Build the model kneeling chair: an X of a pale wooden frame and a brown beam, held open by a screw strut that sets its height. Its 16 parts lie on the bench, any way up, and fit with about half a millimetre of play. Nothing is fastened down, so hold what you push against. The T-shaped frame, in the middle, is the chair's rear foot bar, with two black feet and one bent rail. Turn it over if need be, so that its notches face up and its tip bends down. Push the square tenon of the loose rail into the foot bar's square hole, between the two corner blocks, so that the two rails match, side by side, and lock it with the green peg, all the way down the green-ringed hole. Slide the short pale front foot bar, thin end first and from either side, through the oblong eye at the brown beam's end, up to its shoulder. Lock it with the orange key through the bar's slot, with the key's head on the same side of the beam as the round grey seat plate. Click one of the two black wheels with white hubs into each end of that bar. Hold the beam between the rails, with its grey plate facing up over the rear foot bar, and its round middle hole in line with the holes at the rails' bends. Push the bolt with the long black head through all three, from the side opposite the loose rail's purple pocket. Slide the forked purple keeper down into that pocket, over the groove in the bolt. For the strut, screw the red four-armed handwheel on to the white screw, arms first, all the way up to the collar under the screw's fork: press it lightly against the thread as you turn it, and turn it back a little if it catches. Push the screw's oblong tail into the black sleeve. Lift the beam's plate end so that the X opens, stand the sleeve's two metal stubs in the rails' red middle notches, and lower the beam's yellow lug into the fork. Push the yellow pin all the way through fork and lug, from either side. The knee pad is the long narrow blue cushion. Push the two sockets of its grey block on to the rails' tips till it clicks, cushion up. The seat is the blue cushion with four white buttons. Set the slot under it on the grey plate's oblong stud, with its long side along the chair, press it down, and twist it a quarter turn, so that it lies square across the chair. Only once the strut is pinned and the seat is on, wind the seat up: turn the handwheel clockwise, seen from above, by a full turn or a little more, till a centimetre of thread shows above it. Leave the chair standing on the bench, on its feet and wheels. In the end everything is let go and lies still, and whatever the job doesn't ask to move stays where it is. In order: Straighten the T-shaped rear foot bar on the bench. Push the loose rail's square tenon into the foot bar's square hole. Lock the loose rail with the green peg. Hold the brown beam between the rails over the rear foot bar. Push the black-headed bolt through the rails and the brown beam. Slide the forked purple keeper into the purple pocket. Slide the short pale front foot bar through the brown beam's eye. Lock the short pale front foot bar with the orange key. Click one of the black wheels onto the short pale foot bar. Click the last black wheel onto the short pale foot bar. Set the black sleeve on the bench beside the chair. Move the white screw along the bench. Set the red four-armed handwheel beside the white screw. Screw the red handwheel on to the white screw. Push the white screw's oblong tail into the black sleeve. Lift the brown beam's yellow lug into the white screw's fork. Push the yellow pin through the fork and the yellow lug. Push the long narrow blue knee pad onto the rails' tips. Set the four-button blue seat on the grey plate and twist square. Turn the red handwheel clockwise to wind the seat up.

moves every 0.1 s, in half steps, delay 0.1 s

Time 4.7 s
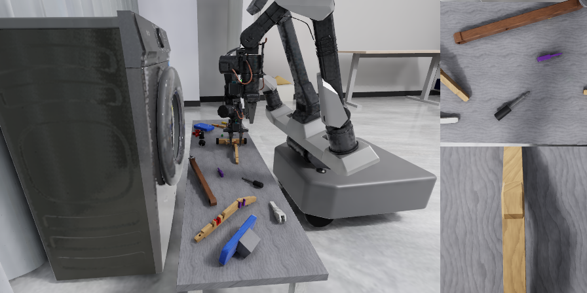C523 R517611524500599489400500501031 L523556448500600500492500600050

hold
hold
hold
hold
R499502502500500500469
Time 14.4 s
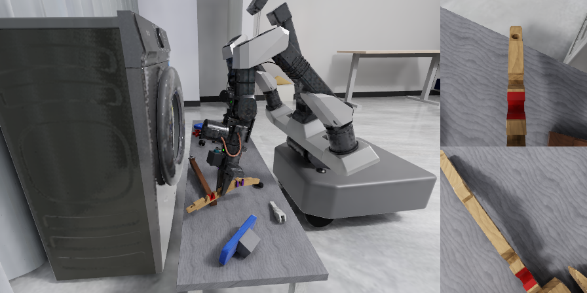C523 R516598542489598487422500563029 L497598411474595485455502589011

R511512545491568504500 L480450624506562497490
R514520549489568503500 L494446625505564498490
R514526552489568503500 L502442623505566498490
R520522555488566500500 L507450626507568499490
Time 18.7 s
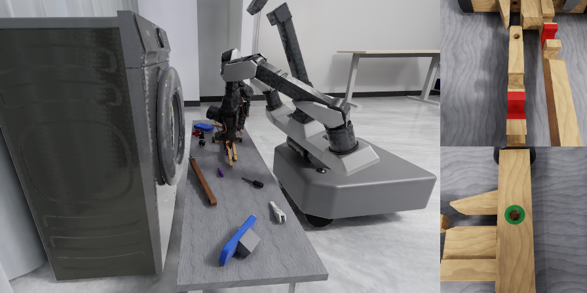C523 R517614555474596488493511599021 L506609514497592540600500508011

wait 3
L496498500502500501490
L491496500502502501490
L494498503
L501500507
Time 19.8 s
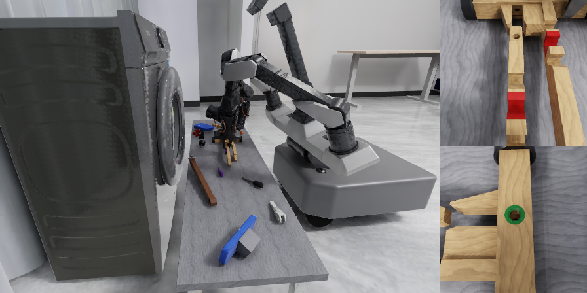C523 R517614555474596488493511599021 L505608515496591541600501507011

L503504499
L503504499
L503504499
hold
hold
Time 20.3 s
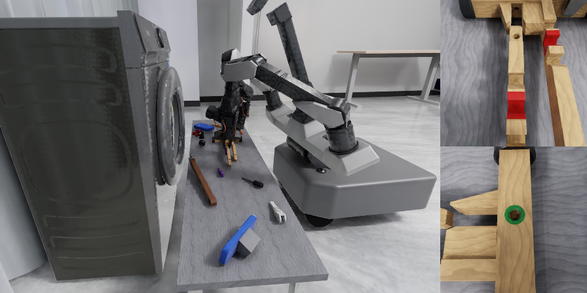C523 R517614555474596488493511599021 L505609515497591541600501507011

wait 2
L501502498501500498490
L500502504
L499502511
L498502515
L500500512
L502500505
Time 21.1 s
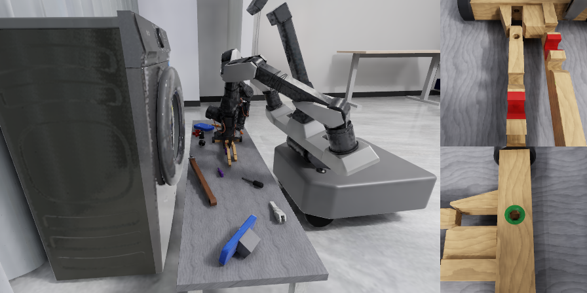C523 R517614555474596487493511599021 L505609517497591541600500507011

hold
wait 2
L498500508
L498502515
L499502518
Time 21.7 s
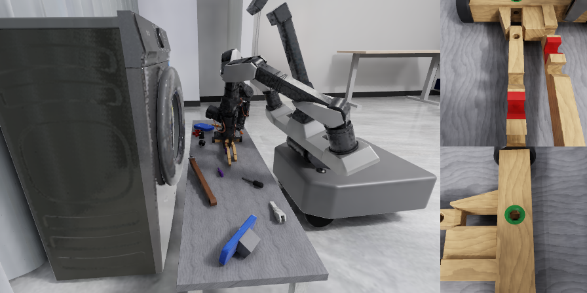C523 R517614555474596487493511599021 L505609518497591541600500507011

L499502518
L499500513
L499502513
L498502515
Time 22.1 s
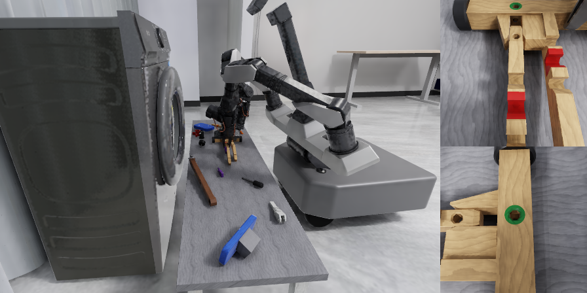C523 R517614555474596487493511599021 L505610521497591541600500507011

L499502513
L499500506
hold
hold
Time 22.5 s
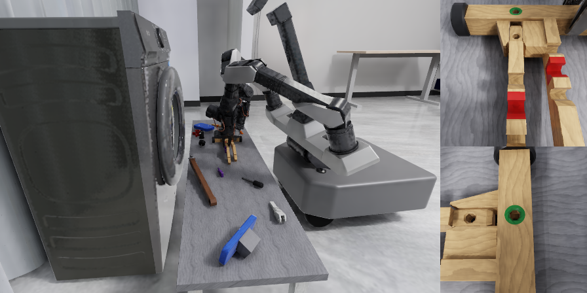C523 R517614555474596487493511599021 L505610523497591541600500507011

hold
L500500509
L499502518
L499502522
L499502522
L498502520
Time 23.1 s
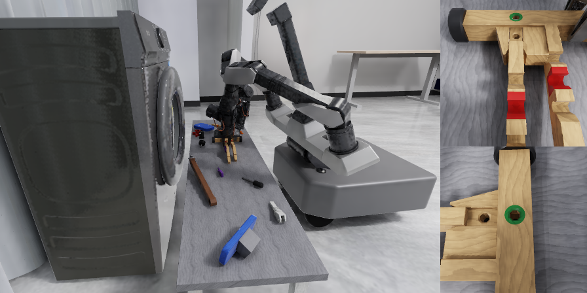C523 R517614555474596487493511599021 L505610526497591541600500507011

L499502518
L500502516
L500502516
L499502518
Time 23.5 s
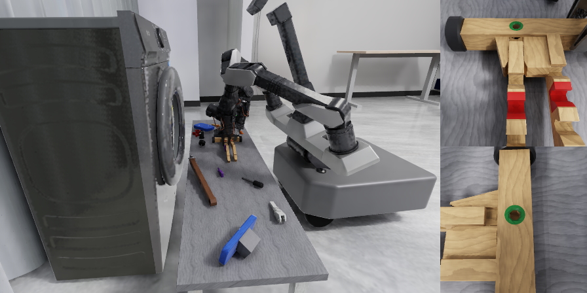C523 R517614555474596487493511599021 L504611529497591541600500507011

L498502515
L500502509
L500502504
L501502503
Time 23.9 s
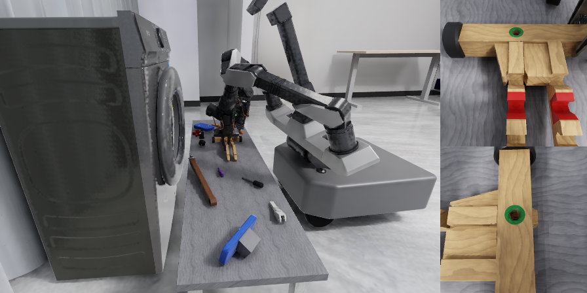C523 R517614555474596487493511599021 L504611531498591541600500507011

L501502503
L502502505
L500502504
L501502503
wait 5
R500500500500498500519
R500500500500498500519
R500500500498500499515
L502500497
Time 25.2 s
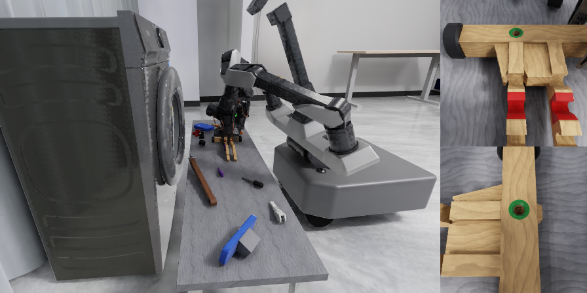C523 R518614555475596488492511599038 L504611531497591541600500507011

R498496499
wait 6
L501500498500500500514
L500500500500500500513
L498500499500500500510
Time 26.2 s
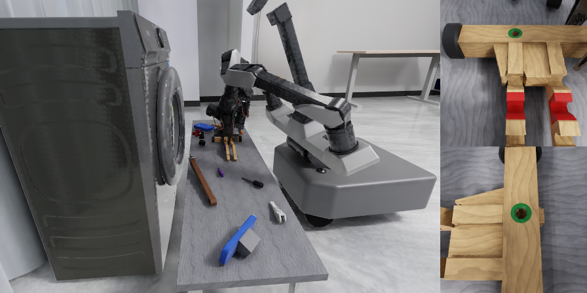C523 R517614555474596487492512599039 L504611531497591541600500507022

hold
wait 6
R507472504 L500472500
R514444508502502501500 L501444498
R503446506503528495500 L485432471498488499500
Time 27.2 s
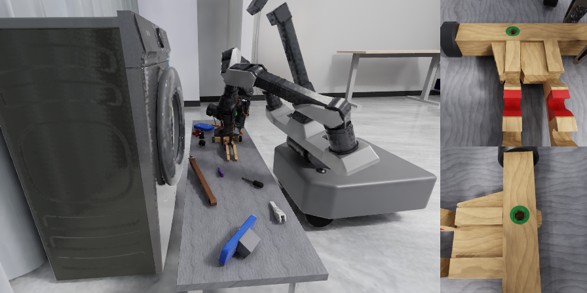C523 R518611556475596487493511599039 L505609531499591541600499507023

R486462504504554489500 L471438447497478498500
R469470503508564493491 L463456410491470492500
R464470507511566497491 L460468388489462491500
R465472510512566500495 L465470379489460491500
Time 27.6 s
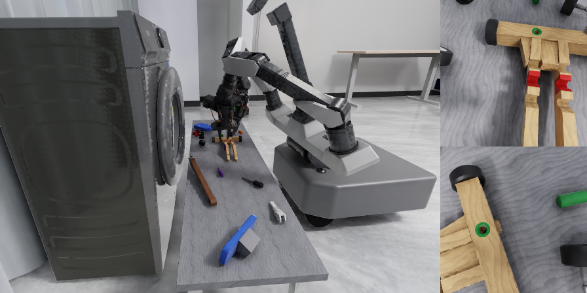C523 R517604559481598505539503592032 L500599516496594535596494526023

R463474513513568501500 L474468380489460491500
R463480516516568500500 L483466380489458491500
R464484519518566501500 L490466379489458491500
R465490521519566504500 L500464378487458490500
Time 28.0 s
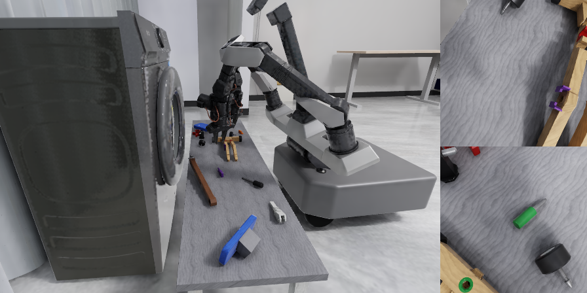C523 R510599563488597523579496561031 L497594492495596526584490554023

R466496524520566505500 L506462379486456492500
R465496529523564508500 L516462383488454493500
R466496531524564514500 L525462383490454494500
R473510528523552513500 L536462385488454493500
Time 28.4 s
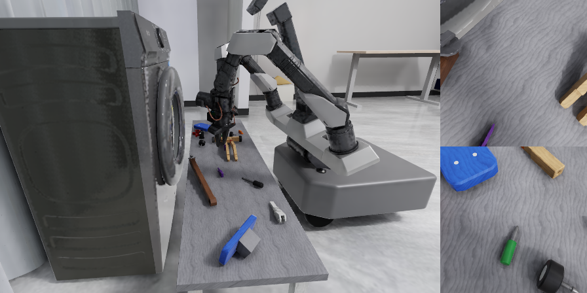C523 R504597568497591540599497514031 L501587469495599516562490578023

R477526524520542509500 L541460387488454493500
R489522515512522502500 L550460395488452493500
R498512508505504498500 L558460397488450493500
L569460403487452495500
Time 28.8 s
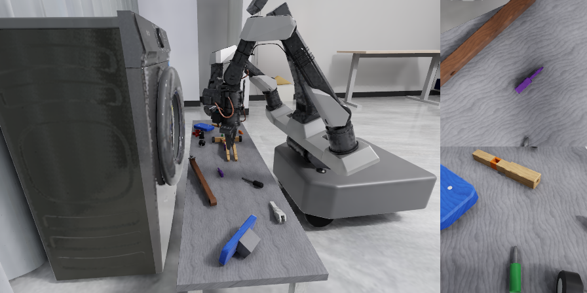C523 R501601571502588548600500496031 L511581448498600506531495595023

L575462409487450495500
L548476447492470498500
L515488481497492501500
hold
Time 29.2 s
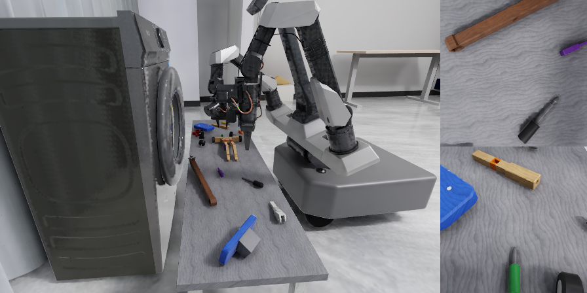C523 R501600571502588548600501496031 L521576437500600500510500600023

L496498500
hold
R498524508
R498544515500502500500
R501548519
R506540517501502498500
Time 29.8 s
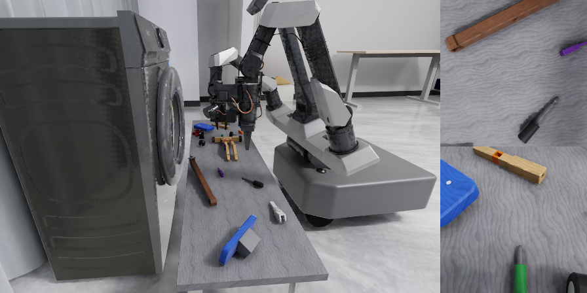C523 R500605573501588548600501496031 L521576437500600500510500600023

R504532514
R503528511
R503522511498502499500
R502516508
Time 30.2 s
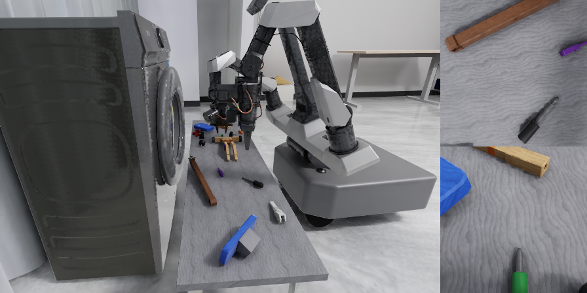C523 R500611575501588548600501495031 L521576437500600500510500600023

R502514508
R503516506
R505516507
R504516509
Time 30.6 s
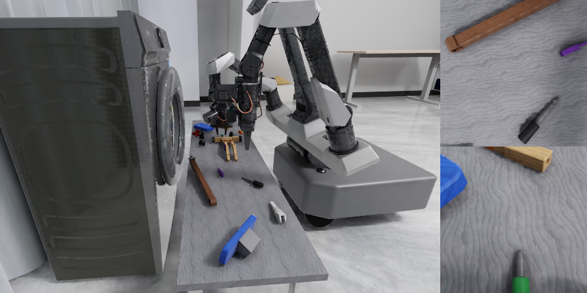C523 R500613576501588548600501495031 L521576437500600500510500600023

R503510506
R503506502
hold
hold
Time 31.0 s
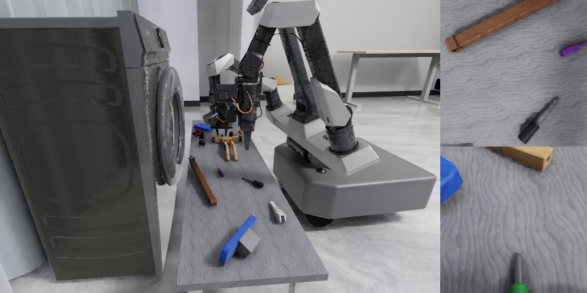C523 R500615578502588548600501495031 L521576437500600500510500600023

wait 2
R500502500500500500469
R500500500500500500469
R500500500500500500484
R500500500500500500490
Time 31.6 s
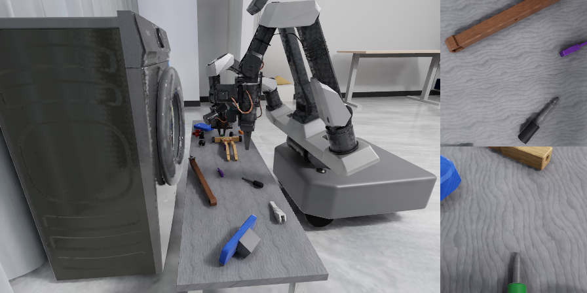C523 R500615577502588548600501495010 L521576437500600500510500600023

R500500500500500500490
R500500500500500500490
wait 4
R501472498498500496490 L471520543510524506533
R503442495495498493491 L440538586520548514533
R504442489481490473491 L437550611524556514518
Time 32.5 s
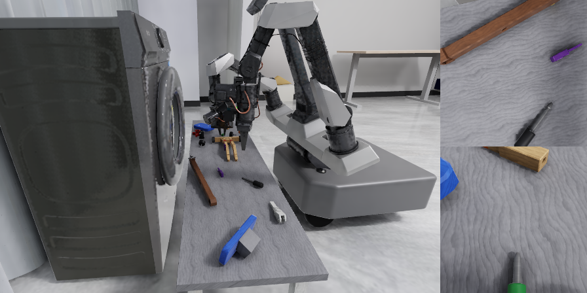C523 R502611578505588547600497495010 L514578444494600507526494596053

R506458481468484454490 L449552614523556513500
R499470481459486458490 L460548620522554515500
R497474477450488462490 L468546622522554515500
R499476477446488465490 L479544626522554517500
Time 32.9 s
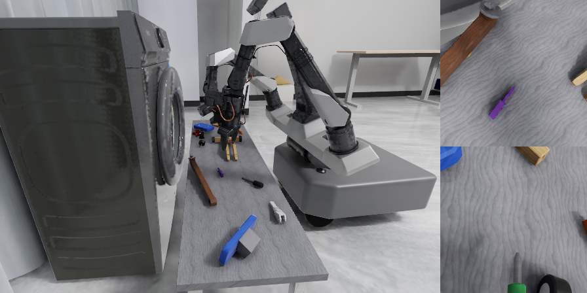C523 R505605572531593521593466515000 L504587467490596526563486576055

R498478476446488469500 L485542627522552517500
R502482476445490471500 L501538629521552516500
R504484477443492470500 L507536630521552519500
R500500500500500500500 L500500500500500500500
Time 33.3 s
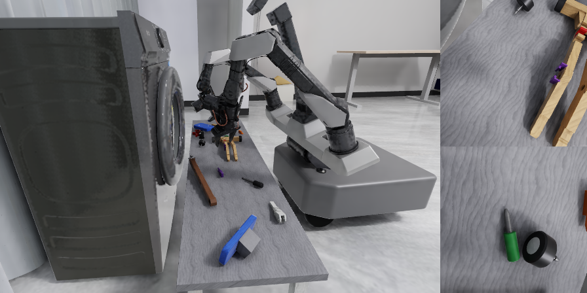C523 R505600565550585485581459542000 L502593493489588545589488545055

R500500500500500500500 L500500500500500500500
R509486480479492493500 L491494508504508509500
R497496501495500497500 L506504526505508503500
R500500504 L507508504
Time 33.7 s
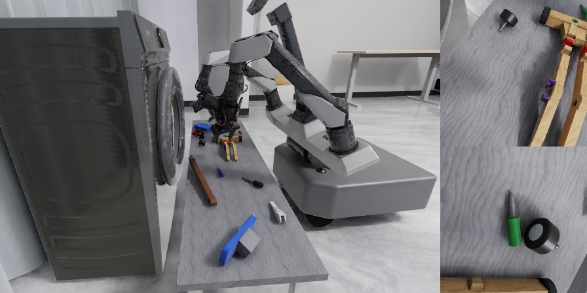C523 R505600564550585484581460542000 L501592493487588546589489545055

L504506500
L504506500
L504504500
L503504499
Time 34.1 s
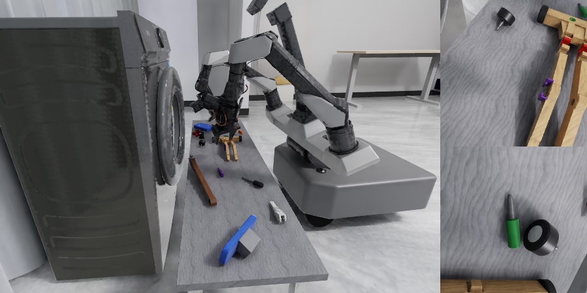C523 R505600565550585484581460542000 L501592493488588546589489544055

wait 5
R507500504494478515540
R513500510489456531540
R519492511486448536539
R519486511488448537519
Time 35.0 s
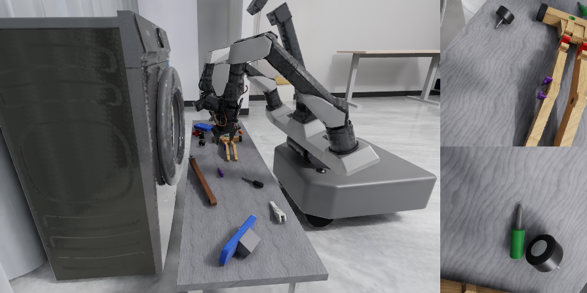C523 R506601566541591490575472560038 L502593493489588546589489544055

R519482515491450536507
R521478516491448536500
R523474520495448536500
R526472524497448537500
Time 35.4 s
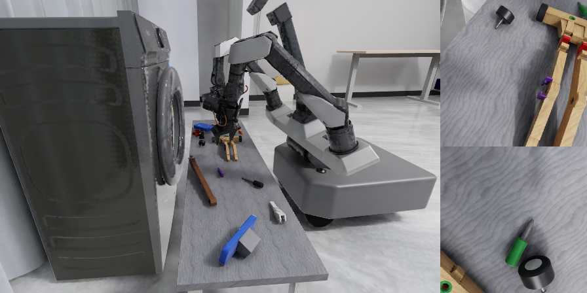C523 R510598571516599498547494588051 L502593493489588546589489544055

R521488519498456531500
R519506515500466525500
R514510508499482513500
R511502504
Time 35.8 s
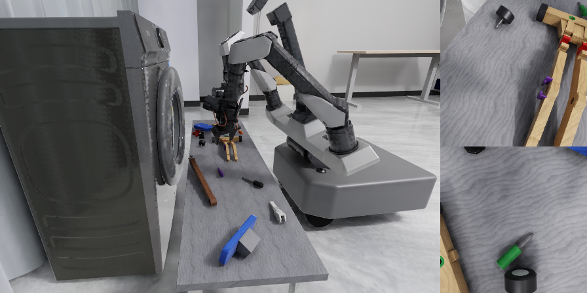C523 R513598574499600500524500597051 L502593493489588546589489544055

hold
hold
hold
R497526498
R497548498
